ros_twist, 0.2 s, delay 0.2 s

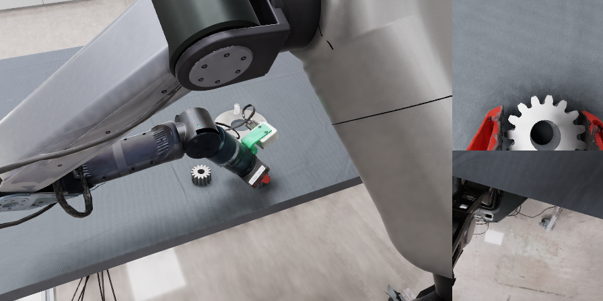R 153 -243 183, -33 1 -94, 26 -96 -10, 98. L 167 69 19, 13 -63 -77, -98 -20 0, 42. Camera -320 362 579, 69 -30 -66, -41 -91 0

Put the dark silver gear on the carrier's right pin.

right_twist: {linear: {x: 0.000, y: 0.000, z: 0.000}, angular: {x: 0.00, y: 0.00, z: 0.00}}
right_gripper: {position: 0.098}
left_twist: {linear: {x: 0.037, y: -0.014, z: 0.090}, angular: {x: 0.01, y: -0.04, z: 0.00}}
left_gripper: {position: 0.000}
